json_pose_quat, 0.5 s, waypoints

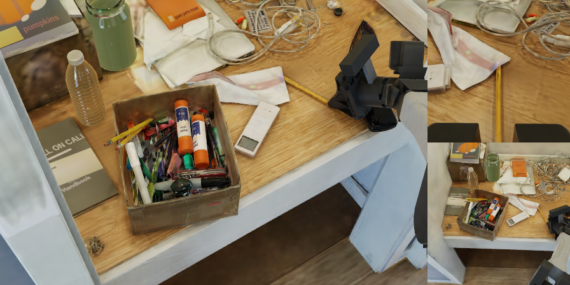R 605 -225 12, 77 35 -54, 44 -90 3, 4. Camera 72 322 940, 50 -25 -83, -45 -89 0
{"arm": {"position": [0.605, -0.225, 0.012], "rotation": [0.094, -0.852, -0.205, -0.473], "gripper": 0.004}}

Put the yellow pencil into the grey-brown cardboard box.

{"arm": {"position": [0.595, -0.231, 0.038], "rotation": [0.046, -0.863, -0.130, -0.485], "gripper": 0.000}}
